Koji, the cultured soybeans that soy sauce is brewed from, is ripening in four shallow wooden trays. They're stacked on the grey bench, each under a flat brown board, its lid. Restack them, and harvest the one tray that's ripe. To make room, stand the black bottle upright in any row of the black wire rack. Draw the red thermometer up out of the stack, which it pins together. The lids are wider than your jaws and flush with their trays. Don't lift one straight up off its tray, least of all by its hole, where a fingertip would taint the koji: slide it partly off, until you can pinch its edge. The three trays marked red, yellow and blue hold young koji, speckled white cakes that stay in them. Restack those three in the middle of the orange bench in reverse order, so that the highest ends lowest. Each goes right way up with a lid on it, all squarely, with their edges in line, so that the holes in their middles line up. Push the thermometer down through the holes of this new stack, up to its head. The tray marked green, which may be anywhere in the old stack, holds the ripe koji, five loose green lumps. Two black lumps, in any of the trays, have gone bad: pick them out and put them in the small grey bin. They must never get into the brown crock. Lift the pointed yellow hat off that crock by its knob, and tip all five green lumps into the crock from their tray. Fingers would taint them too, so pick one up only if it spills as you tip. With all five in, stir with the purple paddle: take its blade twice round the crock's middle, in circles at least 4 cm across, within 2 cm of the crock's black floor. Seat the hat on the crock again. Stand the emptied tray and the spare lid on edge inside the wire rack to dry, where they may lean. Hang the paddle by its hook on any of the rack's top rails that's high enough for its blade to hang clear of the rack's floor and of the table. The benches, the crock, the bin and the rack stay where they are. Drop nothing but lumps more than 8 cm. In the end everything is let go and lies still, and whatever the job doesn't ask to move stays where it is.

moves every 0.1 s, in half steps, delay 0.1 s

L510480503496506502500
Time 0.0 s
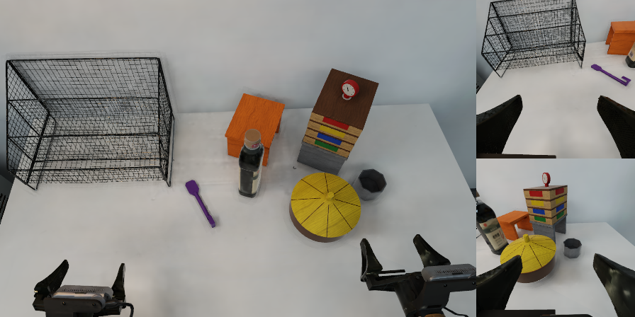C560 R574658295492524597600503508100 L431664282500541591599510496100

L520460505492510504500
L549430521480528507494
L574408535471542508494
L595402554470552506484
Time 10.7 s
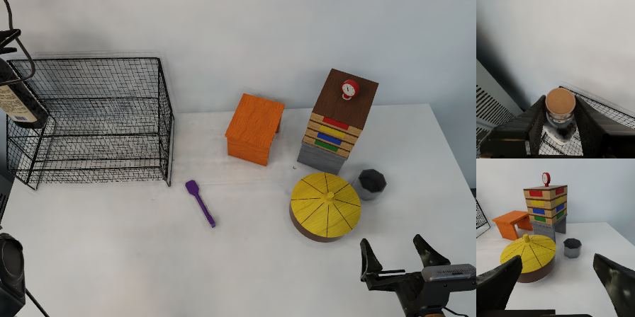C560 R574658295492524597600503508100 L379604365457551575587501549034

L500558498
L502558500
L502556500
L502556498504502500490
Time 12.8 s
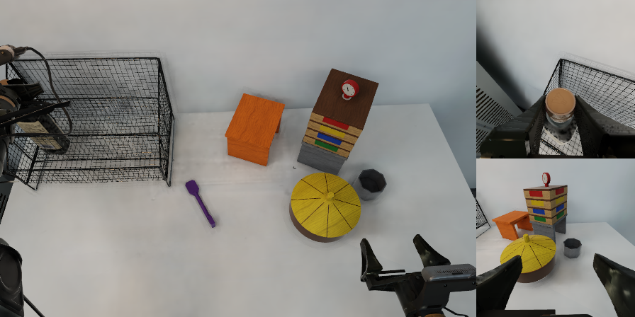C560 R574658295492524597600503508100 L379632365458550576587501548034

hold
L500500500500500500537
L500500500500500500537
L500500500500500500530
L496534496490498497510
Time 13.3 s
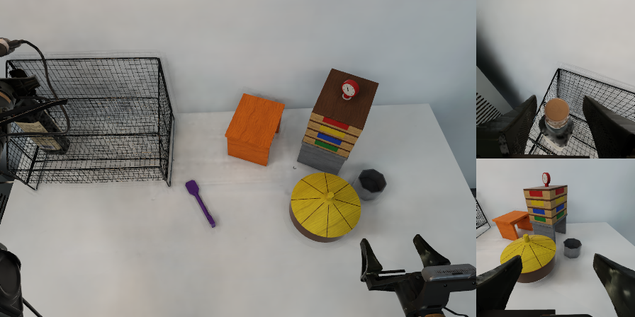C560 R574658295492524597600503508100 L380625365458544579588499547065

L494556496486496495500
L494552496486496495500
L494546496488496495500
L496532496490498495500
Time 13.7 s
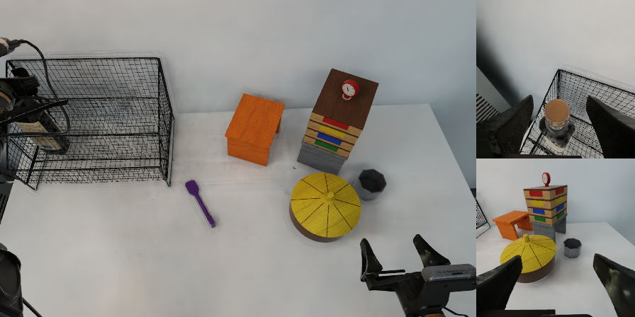C560 R574658295492524597600503508100 L380627365457545578588500548070

L498516498
L500504498
hold
hold
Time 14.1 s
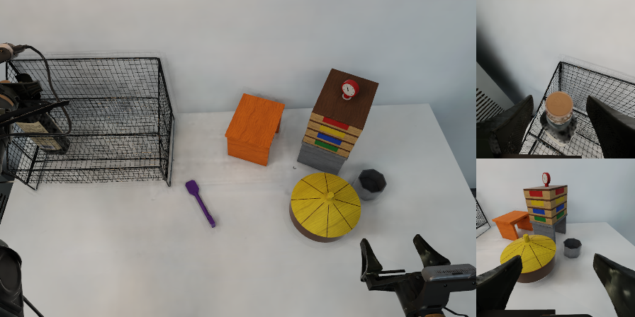C560 R574658295492524597600503508100 L379630365458549576588501548070

hold
R498484502496500502500 L507480486502500500500
R498468504490500503500 L514464471504498502500
R499450516474502504486 L533458448504500498508
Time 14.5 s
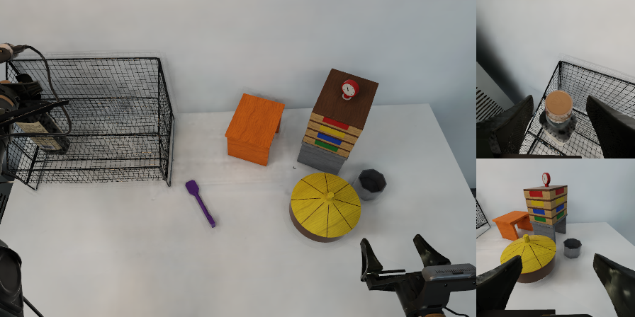C560 R574657295492525597600504508100 L380630364458549576588500548070

R500440528458504505486 L550456431506500494508
R507434557452514505493 L591482455519508477500
R510444563452516503500 L623506486533514460500
R510458559466518500500 L594510506530512466500
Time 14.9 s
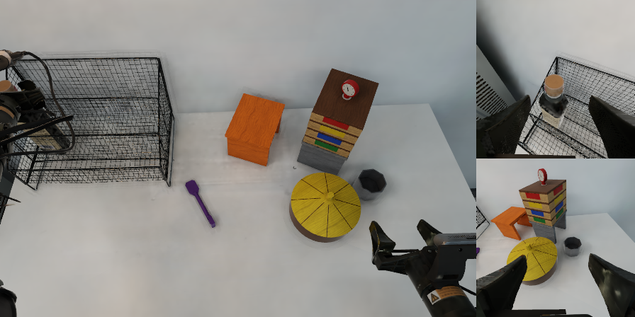C560 R574646300493545589600508504086 L389627355462548579588493547077

R509458577472526492488 L602508510533514460512
R512448603477536489488 L618502507537518452512
R506442627485542487495 L642502503542522442506
R498446634493542486500 L654500499542524436500
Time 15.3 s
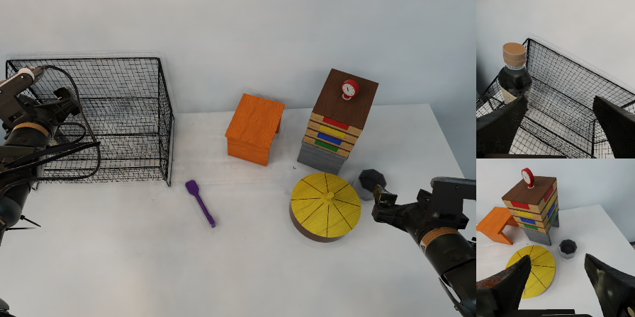C560 R574638314505559580599506489075 L408632356479542588586465537088

R484454635503540484485 L657494494538528434512
R472460635509538485485 L657490490534530436512
R458466632519536485493 L657496486528530434506
R448468627525534485500 L657504486522530435500
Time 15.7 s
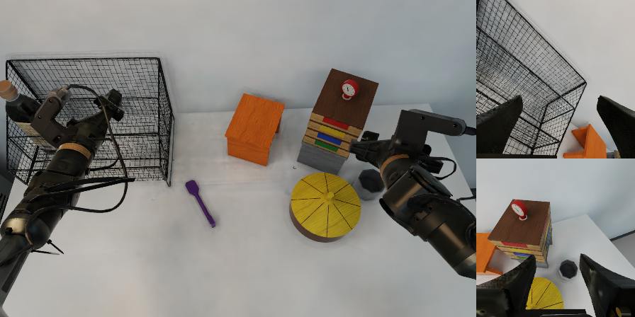C560 R569631337527559576595498468061 L433635355505529596570430517099

R439474618531530488500 L655506481516530431500
R433478612535528488500 L654508479512528431500
R458502594529522490500 L652512477508528430500
R483522579521514491500 L650516477506526432500
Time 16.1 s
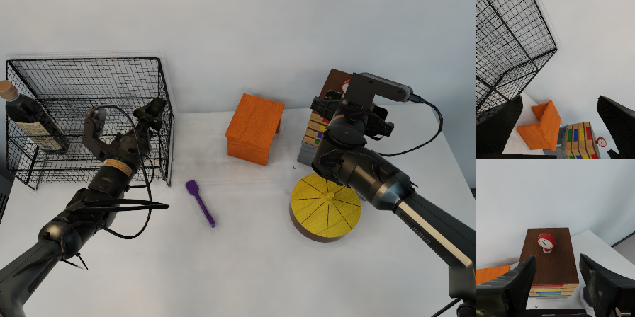C560 R558629357541545580589500455061 L460637351529515594540409502099

R501518546512508493500 L644526475500524434500
R509506525508506495500 L642536475498522438500
R507494510504504496500 L591524482499514458500
R506492506 L543506491501506478500
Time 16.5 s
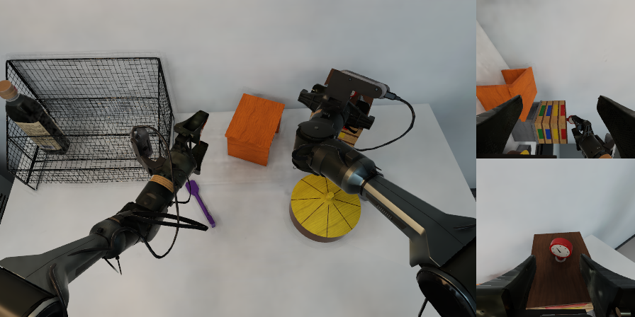C560 R556633365545539580587500451061 L484643347545504589507400501099

R506494504 L508492498502500492500
R508496504 L500490500
R508498502 L500492500
R506498502 L502492500
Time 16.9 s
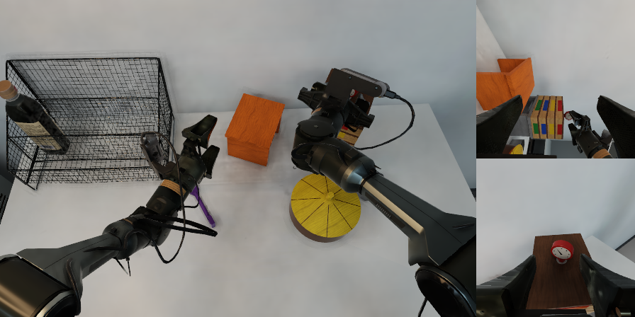C560 R556632365545538581587501451061 L487644347546502589501400501099

R504498500 L502492500
L502494500
L502494500
L502496500
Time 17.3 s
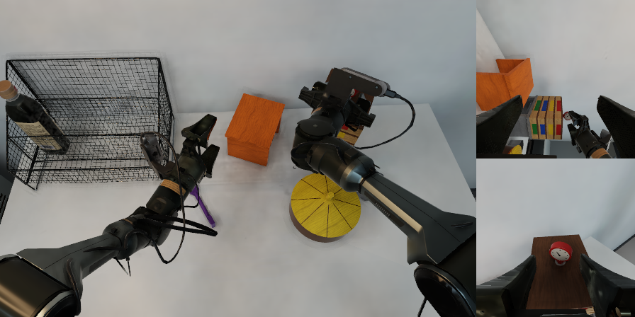C560 R556632365546538580587499450061 L487644347545501589501400501099

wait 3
R509504513
R518508525
R526510536
R524512540502498500500
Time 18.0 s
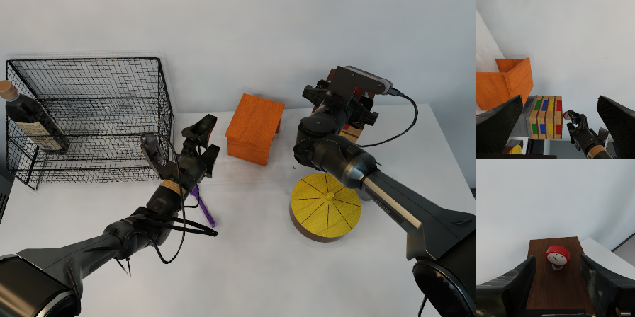C560 R559633367548538580586499449061 L487643347546501589501400501099

R510508527
R499506516
R494502508
R492500504
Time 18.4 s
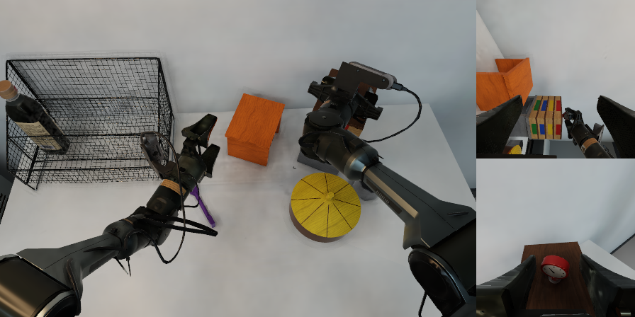C560 R562634371548537580586498449061 L487643347546501589501400500099

R494500504
R494500504
R494500502
hold
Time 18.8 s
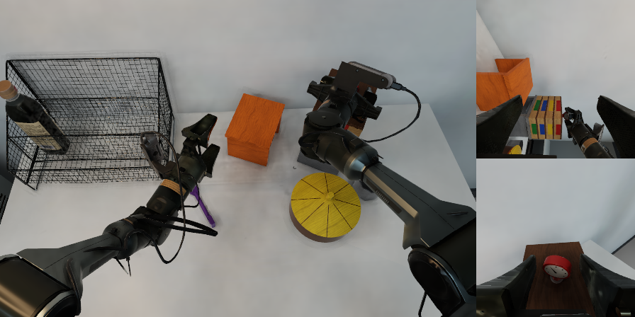C560 R562634371547537580586498450061 L487643347546501589501400500099

hold
hold
hold
R500500500500500500460
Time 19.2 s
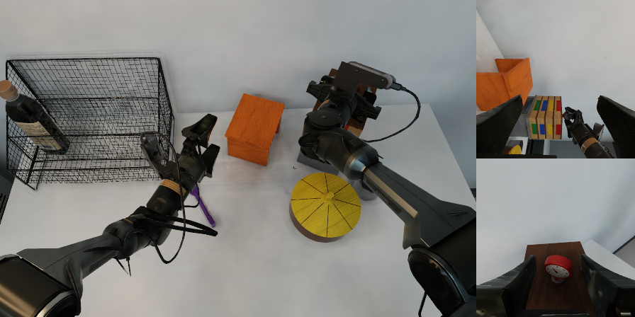C560 R561634372547537580587499450061 L487643347546501589501400500099

R500500500500500500460
R500500500500500500460
R500500500500500500465
R500500500500500500465
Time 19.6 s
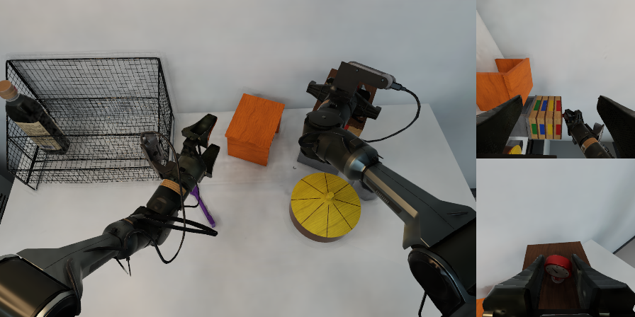C560 R561634372547537580587499450037 L487643347546501589501400500099

R500500500500500500465
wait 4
R504466492508500504490
R509432487515500509490
R509418483517500511490
R511414481519500511490
R511420481517500511490
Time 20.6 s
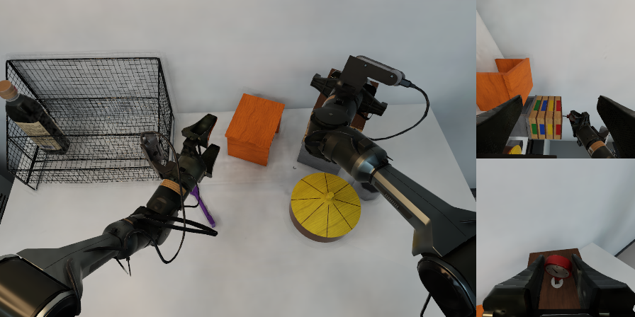C560 R562627370545534582587505450037 L487643347546501589501400500099

R511428481515500509490
R511428479515500509490
R513426477517500509490
R528420472515502511490
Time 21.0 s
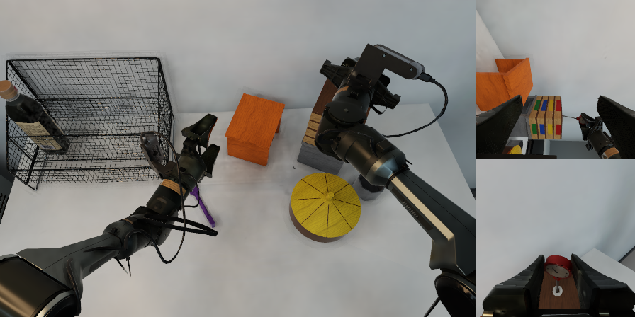C560 R563616368544529585586514451037 L487643347546501589501400500099

R540414464511504511490
R575458449484508505490
R602508434458510499490
R601564424436504494490
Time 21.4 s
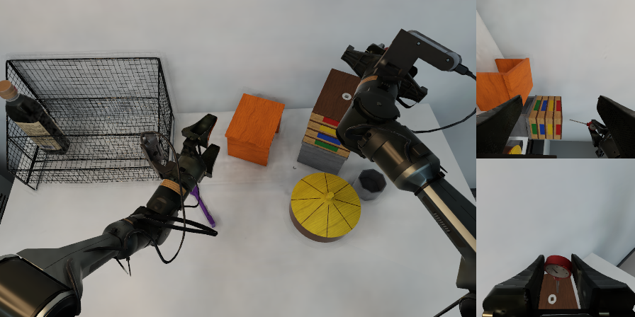C560 R574606361546533583584516448037 L487643347546501589501400500099

R583596417426496493490
R559622415422488495490
R543634414424484499490
R533638416428482504490
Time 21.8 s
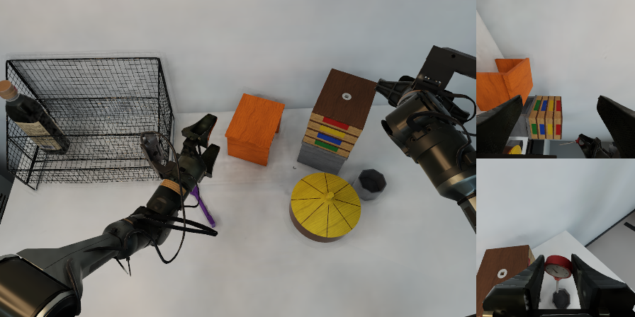C560 R586620350546558567585494447037 L487643347546501589501400500099

R529638416429484508490
R527642414429486512490
R525644413429486516490
R522642409433490522490
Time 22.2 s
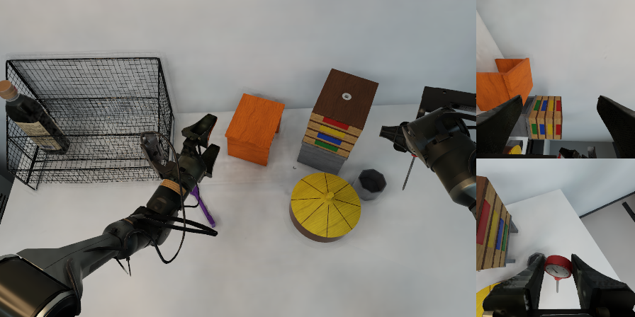C560 R592642336539582542589478460037 L487643347546501589501400500099

R520640405434492526490
R518634399438496532490
R516628395440500536490
R513622391443506543490
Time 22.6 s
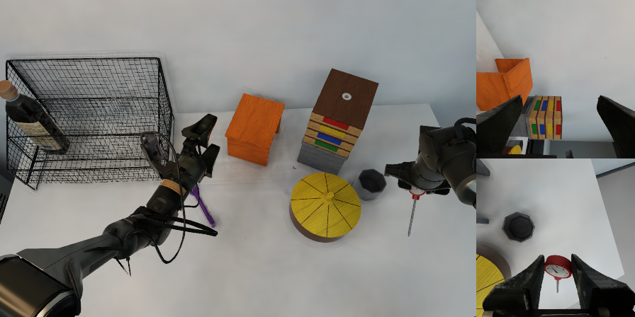C560 R597664322526596512593479470037 L487643347546501589501400500099

R507618386445510549490
R498606398455512547490
R491596415465512544490
R487576447480508529490
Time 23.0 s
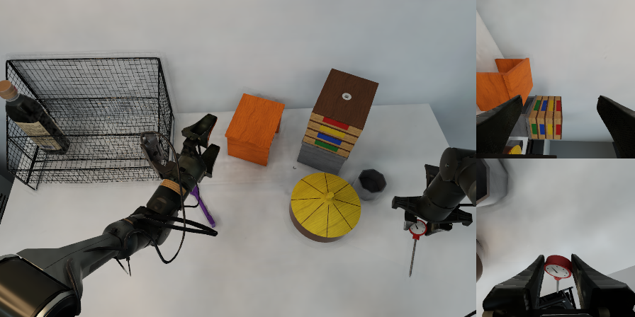C560 R600682305502599483595492469037 L487643347546501589501400500099

R487562475491504515490
R490552493498502508490
R492550500
R492534496
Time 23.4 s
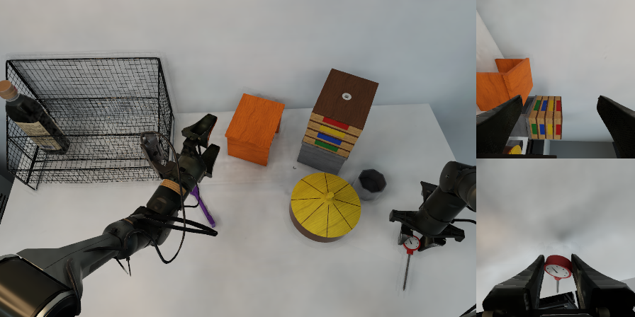C560 R600692301495597478594498467037 L487643347546501589501400500099

R490520493
R490510493
R491508491
R491508491
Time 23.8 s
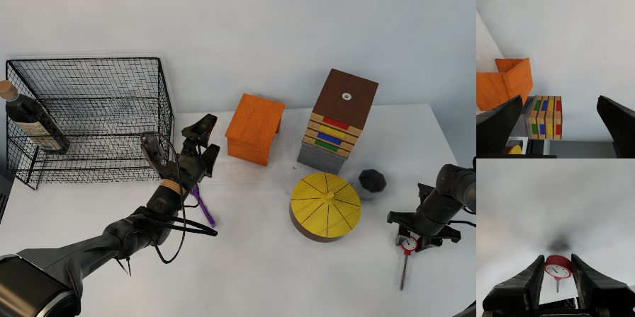C560 R600694302494597478594498467037 L487643347546501589501400500099

R491506491
R492504494
R494502496
R498502498
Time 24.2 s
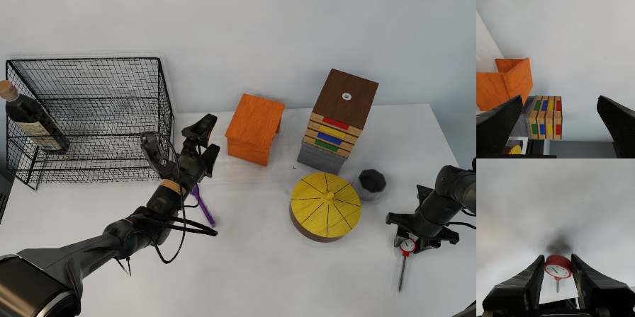C560 R599695301493597477594499467037 L487643347546501589501400500099

hold
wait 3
R500500500502500500520
R500500500502500500520
R500500500502500500515
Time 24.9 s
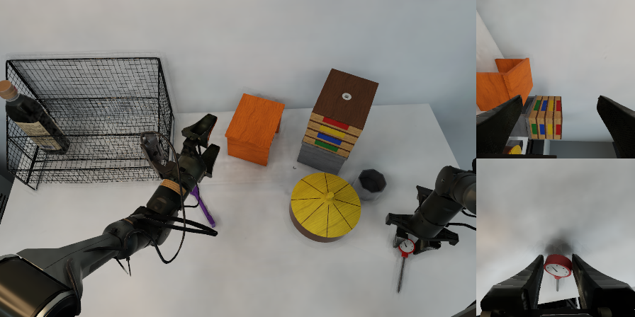C560 R599695300492597477594500466046 L487643347546501589501400500099

hold
hold
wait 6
R502478506502500498500 L509504511496500502500
R504460508504500496500 L519506523492502504500
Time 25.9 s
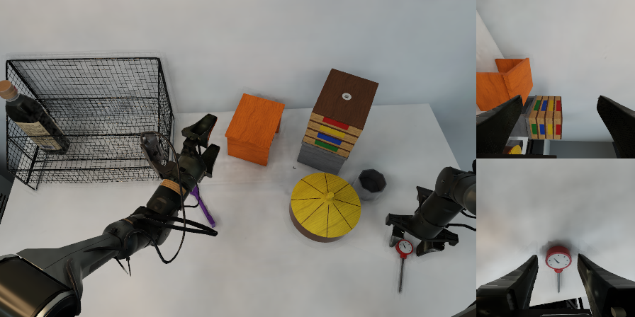C560 R599695300492597478594500466055 L487643347546500589501400500099

R493432518514496503493 L549504547483504509500
R484412525522492507493 L574508565473506514500
R465416540537484514500 L604506563467512518500
R451430549551478521500 L619504555465516520500
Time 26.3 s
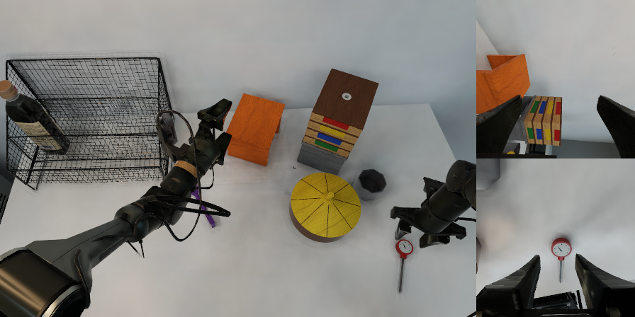C560 R596683304490599489595506470048 L498640357548510587505401509099

R446434559561474520484 L630500538465518520500
R450432565567474514484 L635498522467520522500
R458424568570474506492 L634504500464522524500
R466416566572476502500 L631512486462522528500
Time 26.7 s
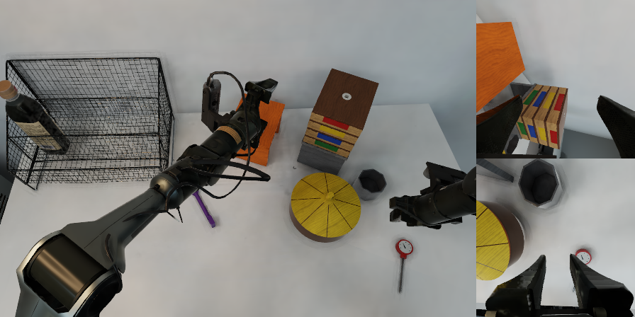C560 R589674312480596518597522487033 L519637362555526579515404522099

R472408560572480496500 L618520469462522530500
R479402555573482490500 L609526459464520530500
R487394547573486484489 L591540457470518530500
R493390542573490480489 L579552461472514528500
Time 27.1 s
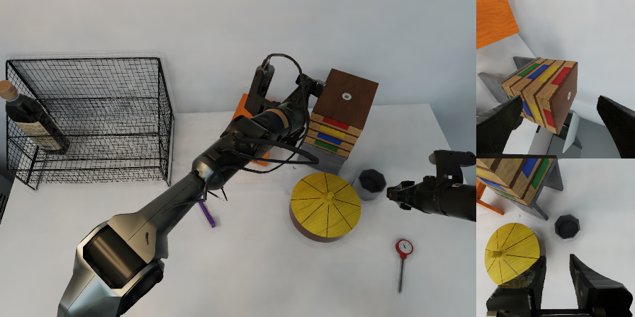C560 R584659321478582553597521508030 L540636358560547565531412536099

R502386532570494476495 L555562487483508519500
R511384523568498472500 L537566512489502511500
R509422515545500481500 L515550519496500508500
R507460508525502489500 L501530512498498506500
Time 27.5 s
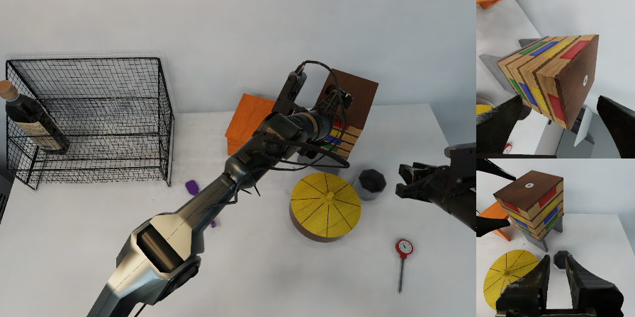C560 R584640327485556582599501517022 L552645356559557557540418541099

R504486504508502496500 L492514505
R502496502 L492504505
R502496502 L492504505
R500496502 L492504505
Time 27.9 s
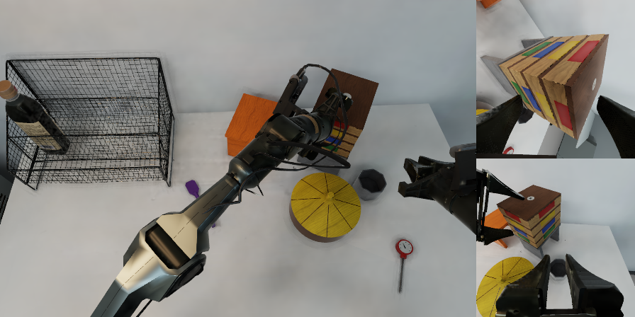C560 R585639327486553584599500516022 L552646356559558557541418541099

L492504505
L494504504
L496504502
hold
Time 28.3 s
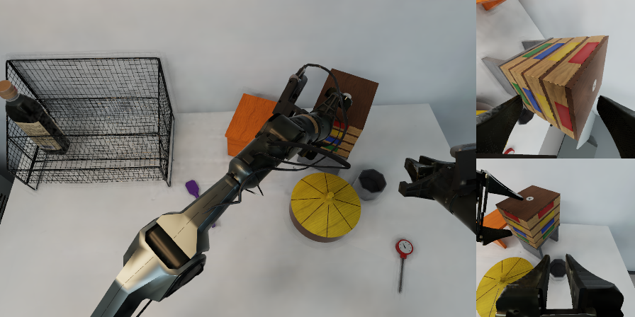C560 R585638327487553584599500516022 L551646357558558557541419541099

hold
L498518500496500502500
L498534498494500506500
L496548498492500507500
L496560498489500509500
L493548490489500509500
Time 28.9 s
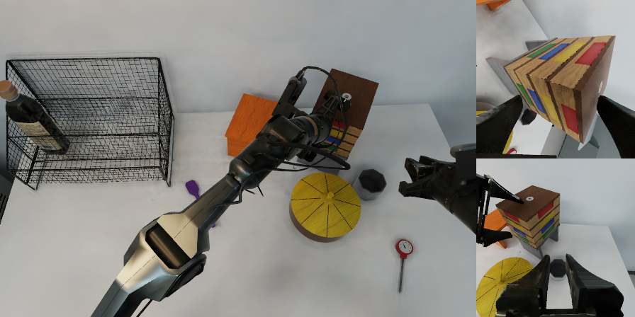C560 R585638327487553584599500516022 L551648356557560556543420542099

L489540479489502509500
L484540473487502511500
L482538467487502513500
L482538465485502513500
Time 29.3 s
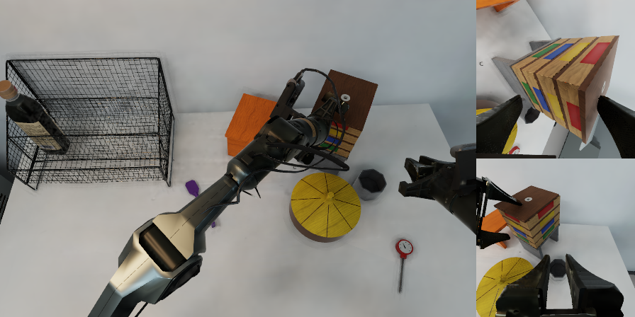C560 R585638327487553584599500516022 L549649355556561555544421543100

L482540465485502513500
L482540463485502513500
L482540459485504513500
L492524473491502509500
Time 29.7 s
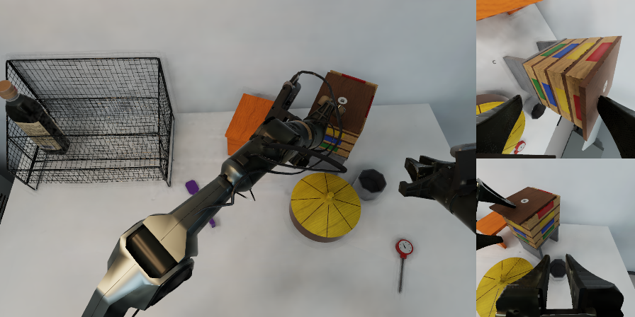C560 R585638327487553584599499516022 L546648351554565554546424545100

L501506488496502504500
L506492496500502500500
L508476502502500496500
L510478505504500496500
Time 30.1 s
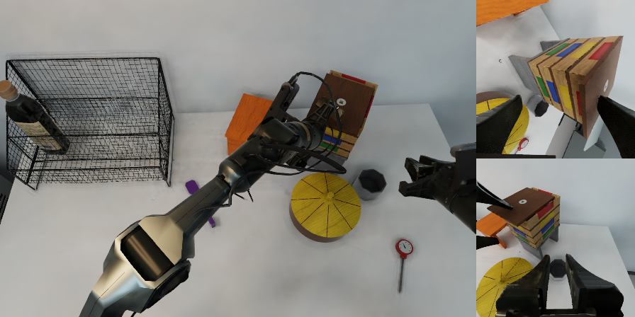C560 R585638327487553584599499516022 L545648350554566553547425546100

L508488502
L506500500
L506506498
L506506496
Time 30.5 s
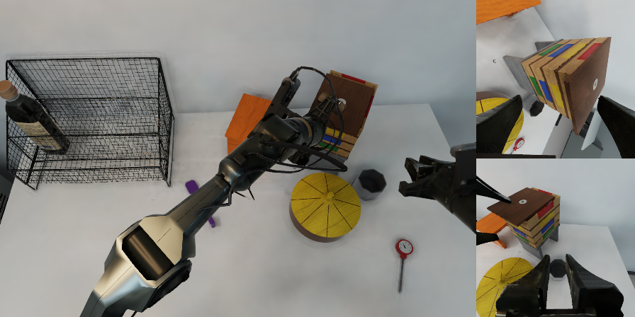C560 R585638327487553584599499516022 L546645351554564554545423545100

L506504496
L504502496
L504502498
hold
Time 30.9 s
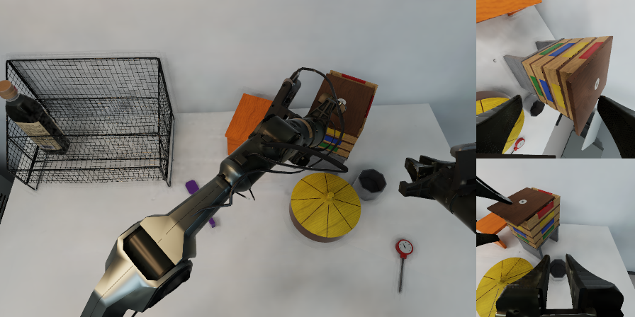C560 R585638327487553584599499516022 L546645351554564554546423545100

hold
hold
hold
hold
L502464496513504483487
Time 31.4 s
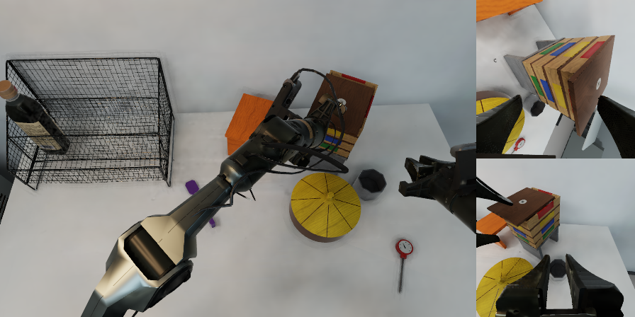C560 R585638327487553584599499516022 L546646351554565554546424545100

L505430490526506466487
L503428490533504458481
L500436496535500454486
L498462498533496460480
